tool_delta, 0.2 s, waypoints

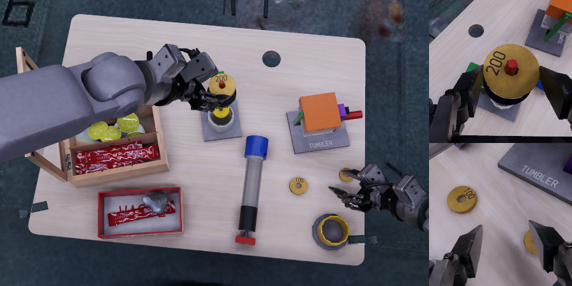R 294 1118 242, -50 76 42, 66 1 75, 51. L 12 931 403, 59 74 33, 49 0 -87, 56. Camera 1165, 0 96 29, 100 0 0

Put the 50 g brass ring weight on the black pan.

R486528488505499492499 L491500510500501500459
